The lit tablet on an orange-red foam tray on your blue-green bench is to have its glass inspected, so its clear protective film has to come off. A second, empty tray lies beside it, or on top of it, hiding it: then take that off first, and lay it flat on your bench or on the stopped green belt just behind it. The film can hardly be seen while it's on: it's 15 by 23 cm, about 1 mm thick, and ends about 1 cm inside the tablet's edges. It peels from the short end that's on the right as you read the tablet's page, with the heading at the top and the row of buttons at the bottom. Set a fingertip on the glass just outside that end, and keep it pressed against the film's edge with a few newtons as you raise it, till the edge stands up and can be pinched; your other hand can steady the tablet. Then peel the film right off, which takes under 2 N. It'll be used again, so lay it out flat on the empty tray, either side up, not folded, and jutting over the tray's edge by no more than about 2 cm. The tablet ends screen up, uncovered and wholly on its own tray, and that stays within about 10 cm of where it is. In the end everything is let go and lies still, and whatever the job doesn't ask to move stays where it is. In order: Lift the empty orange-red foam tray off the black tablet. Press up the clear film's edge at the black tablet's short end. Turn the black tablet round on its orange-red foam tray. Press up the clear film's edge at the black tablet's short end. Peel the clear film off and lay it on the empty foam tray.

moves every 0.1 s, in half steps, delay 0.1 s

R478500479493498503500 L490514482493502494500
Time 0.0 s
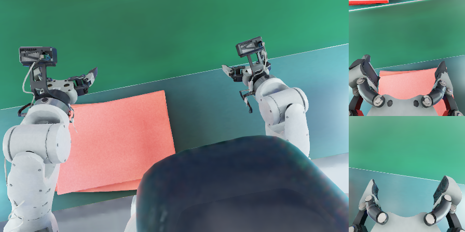C581 R552704331474560576595500532121e586696212 L434665307498559581600501502121e410676199

R456498458488494507500 L482528464488504488500
R445494454487494510500 L476532458488502488500e473478442
R447496453487494510500 L475532456486502488500e465468439
R442496451487494510500 L469534454485504491500
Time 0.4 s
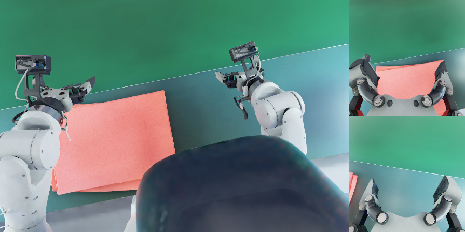C581 R544704323468565569593508535121e584696210 L431670300506565576600491499121e408674191

R445496454486494508500 L472532460487504490500
R445496452486494508500e497500497 L474534459488502488500e485476445
R445494452487494510500e501500497 L475536456485502485500e480466443
R447494453487492510500 L470536456484502489500
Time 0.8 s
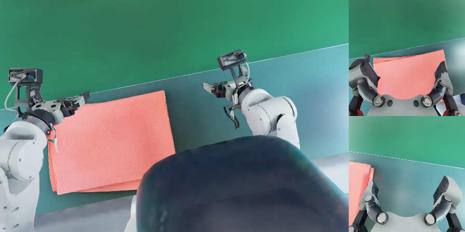C581 R532704312461570559591519538121e581696209 L426677290516571568598481497121e406670180

R449496452486492508500 L473534457486504488500
R444496450486494508500 L477534456486504487500e493474453
R445496454487494510500e503500501 L476532458486502487500e485462454
R445496452487494510500e509500507 L471534458485502491500
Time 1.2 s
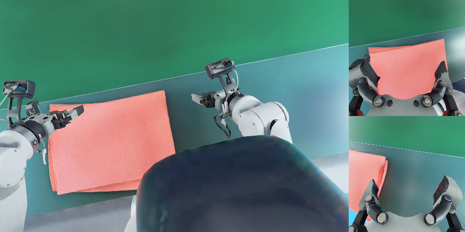C581 R522703304454573551588528538121e579696208 L423683283524575562596473496121e405666173

R448496450486492508500 L472536455486504488500
R449494452486492508500 L476534458487504486500e494470466
R447494453486494508500 L476534458486502487500e485460465
R445494452487494510500e505500511 L473536453484504489500
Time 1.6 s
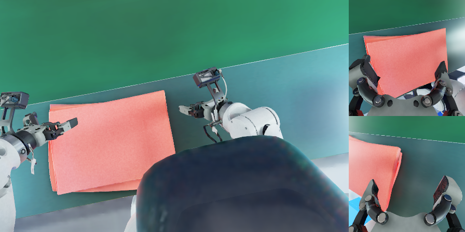C581 R513703294449575541585536539121e579696209 L418689275533577554593464495121e404661167

R445494454487494510500e515500515 L477534456486504488500
R452496453488492507500 L476534458486502487500e489464479
R446496449486492508500 L477534457486502487500e481454480
R447498453486494508500e507500517 L473534457484504489500
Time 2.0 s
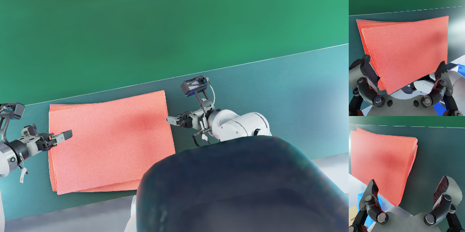C581 R502703284442575531580546538121e579697210 L414695266542579545589455496121e402656163

R451502456488494507500 L476536460486504488500
R457506462490494507500 L478534464487502490500e485464491
R460504463490494507500e508500514 L484530468490502491500e479454492
R470504471491496504500e519500524 L486522473491502495500
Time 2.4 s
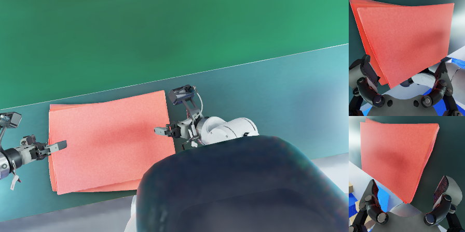C581 R492703276437574522576554536121e580697212 L410702259549578538585448498121e399650161

R484512483496496500500 L489524481494502496500
R486516488496498502500 L493522488494502496500e486472504
R488516488e523498514 L495522489494500496500e483466505
R488514488e528498520 L494518487
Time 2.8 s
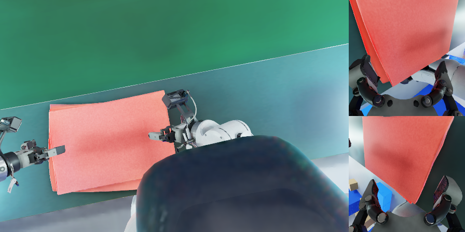C581 R490705273435574520575556535121e582697214 L409705257552578535584445499121e397646161

R495514493499498498500 L497516488497502499500
R495510493 L497514493
R493508494498498501500 L496514495497500497500e490478507
R492510491e517498514 L496512495e486474508
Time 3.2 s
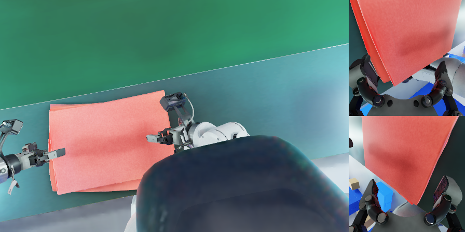C581 R488707272435574518574557536121e585696216 L408708255553578534583444499121e396643161

R492510492496498502500e521498517 L496512491
R499506498 L499508494
hold
hold
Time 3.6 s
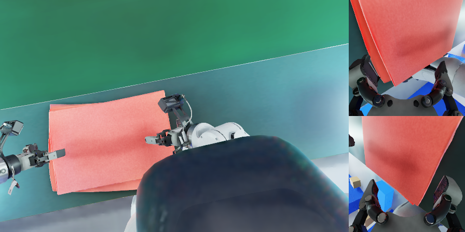C581 R488708271435574517574557536121e586696217 L408709254553578533583444499121e395640162

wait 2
R500504500500502500500 L500504504500502500500
R501508502 L499506509
R501510502500502500500 L498506512500502500500
R502508504 L499506513500504500500
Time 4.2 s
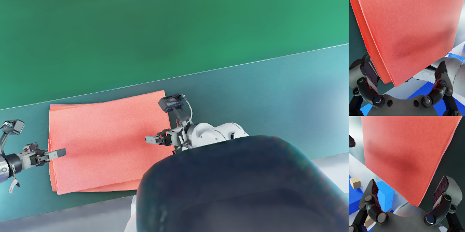C581 R488709272435574518574557535121e587696217 L408710255553578532583444499121e394640164

R496522502e511498500 L504520509
R492536501e510498493 L509534507
R492546497 L511542500
R493544494 L509540501
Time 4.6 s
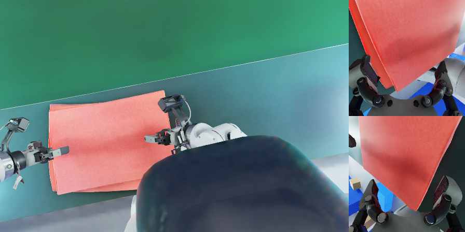C581 R487715272435574519574557535121e587696216 L409716257554578532583444498121e392639166

R489532494 L512526502
R484520494 L517514504
R478506494 L520504507
R476500495 L522502506
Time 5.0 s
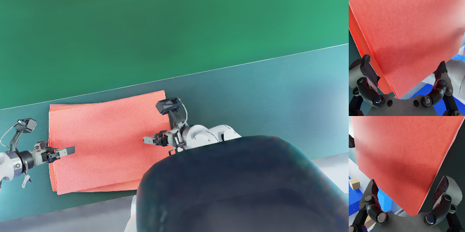C581 R483719271435574518574557535121e586696215 L412720257554578531583444498121e392639168

R477498497 L522498506
R479498496 L519498505
R486496497 L512496503
R489492496 L512494502
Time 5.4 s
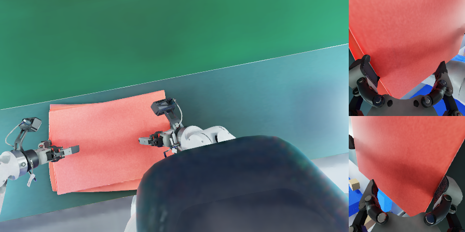C581 R481720271436574519575556534122e584696215 L414720258553579531583445498121e392639168

R491480495 L512482502
R492470492 L512470502
R491452495 L512456502
R491442495 L512448502
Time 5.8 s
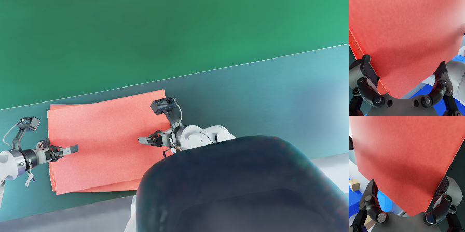C581 R482716271436575518576556533122e583697217 L414716258553579531584445498121e392639167

R489456496 L510464502
R489478496 L509484501
R491492493 L512496497
R492492492 L513496499
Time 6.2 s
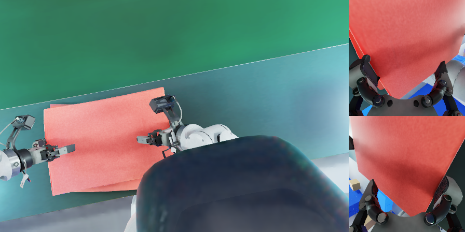C581 R481711272436574519575556534122e583697219 L414712258552579532584445498121e393639165

R492494492 L513496499
R492494492 L513496499
R492494492 L513496499
R492494492 L512496502
R492494492 L512496502
R492494492 L513496499
R492494492 L513496499
R492494492 L512496502
R492494492 L513496501
R517494499 L537496504
R543494503 L560496509
R563496510 L580496514
R568498510 L585496516
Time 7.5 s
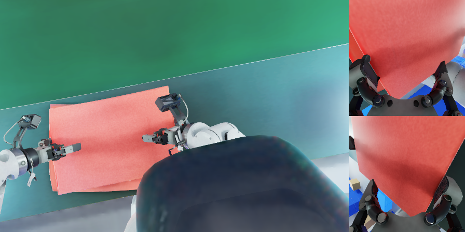C581 R489711273435574518575557534122e588696218 L421712260552579532584445500121e393639166

R541498504 L560496509
R543498503 L560496509
R554496505e558482499 L573496512
R549498507e556482504 L567494508e498510512
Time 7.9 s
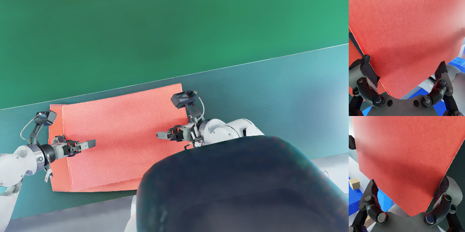C581 R501712276435574518575557534122e597693216 L433713263552579532584445499121e391639169

R549498507 L569494508e497514514
R559498510 L575496513
R549498507 L567492508
R549498507e550476494 L567492508
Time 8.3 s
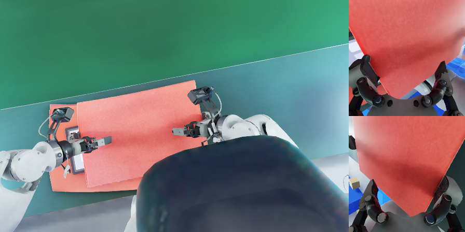C581 R511712278436574519575556534122e606690215 L443713264552579532584445499121e391641173

R558498508e558468493 L575494513501500497500
R549500507 L568492510
R551500508 L568492512502504495500
R558496508 L575494513
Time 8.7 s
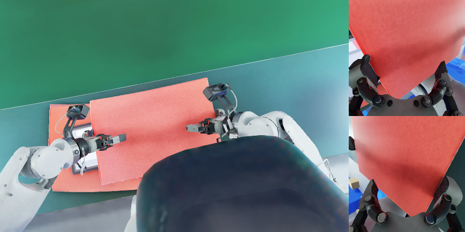C581 R521712280435574518575557534122e614685213 L453714267551580532584446500121e391646177

R550500509 L568490510502502495500
R551502506e536470489 L568490512502502495500
R558500508e542466486 L575494513
R551502508 L569492509502504495500
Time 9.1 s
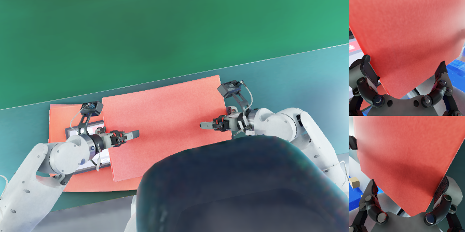C581 R532712283435574518574557535122e620680209 L465714269551580532584446501121e395655181

R551502508 L569490509502504495500
R558500508 L575494513
R549504507 L567490508
R550502509e525472492 L567490508
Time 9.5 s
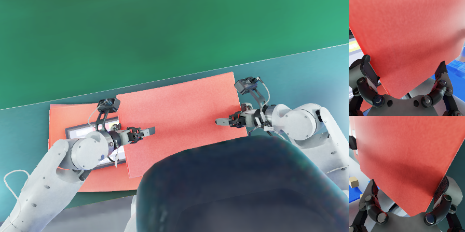C581 R543712286436574519575556534122e625675207 L476714272552579532583445500121e399664187

R558500508e529468492 L575494511
R550502509 L569492508
R549502507 L567494508
R556500509 L573496512
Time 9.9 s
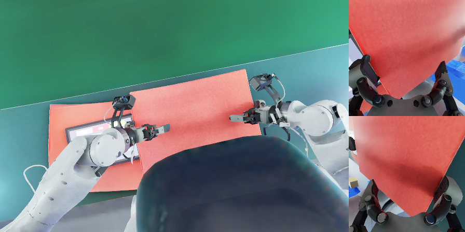C581 R554713288435574518575557535122e629671205 L486714274552579533584445500121e405671193

R547502508e520474496 L567492508
R549500507e523470499 L567492508e543536529
R558500508 L575494511e554540534
R549502507 L566494506
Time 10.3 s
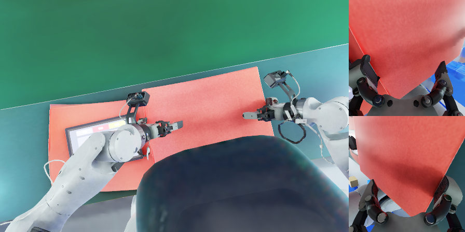C581 R566713291435574518575557535122e632667204 L498715277552579533584445500121e412677200

R547502508 L564494507
R554500509499496503500e520472507 L572496510499500498500
R546500511e523466508 L564494507
R545510509 L563502505e551526517
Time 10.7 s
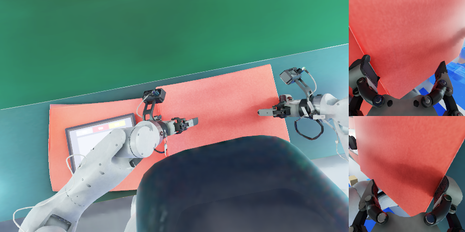C581 R577714293435574518575557535122e635664204 L509715279552579533583445500121e421682206

R546516506 L560510509e557528510
R544518507 L563510504
R531516506e514478507 L549512503
R521516504e515476509 L538514503
